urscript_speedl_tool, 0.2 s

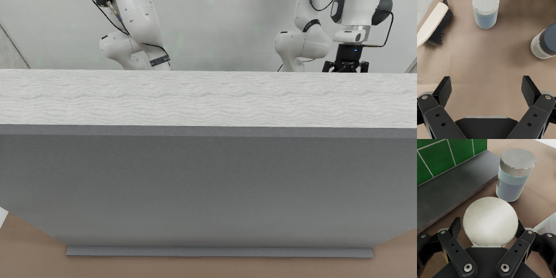R -206 790 471, -56 60 -57, -72 0 70, 87. L 483 606 680, 0 88 -47, -100 0 1, 88. Camera 879, 1 80 60, 100 -1 0

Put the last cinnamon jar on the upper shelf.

speedl(in_tool([0.000, 0.000, 0.000, 0.00, 0.00, 0.00]), a=5) # right
rq_move(12) # right
speedl(in_tool([0.000, 0.000, 0.000, 0.00, 0.00, 0.00]), a=5) # left
rq_move(0) # left
